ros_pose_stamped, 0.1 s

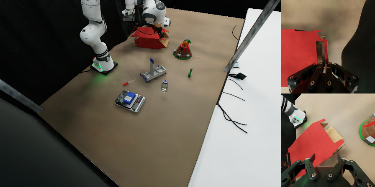R 270 -6 154, -23 43 -87, 89 -28 -37, 86. L -58 12 126, -1 0 -100, -96 -28 1, 10. Camera 811 -1087 771, -37 48 -80, 84 54 -6
right_pose: {position: {x: 0.2698, y: -0.0060, z: 0.1540}, orientation: {x: -0.799, y: -0.547, z: -0.026, w: 0.249}}
right_gripper: {position: 0.0860}
left_pose: {position: {x: -0.0581, y: 0.0122, z: 0.1262}, orientation: {x: 0.801, y: -0.599, z: -0.003, w: 0.003}}
left_gripper: {position: 0.0095}

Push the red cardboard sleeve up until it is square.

right_pose: {position: {x: 0.2702, y: -0.0040, z: 0.1508}, orientation: {x: -0.797, y: -0.549, z: -0.027, w: 0.251}}
right_gripper: {position: 0.0856}
left_pose: {position: {x: -0.0590, y: 0.0136, z: 0.1264}, orientation: {x: 0.800, y: -0.600, z: -0.003, w: 0.001}}
left_gripper: {position: 0.0000}
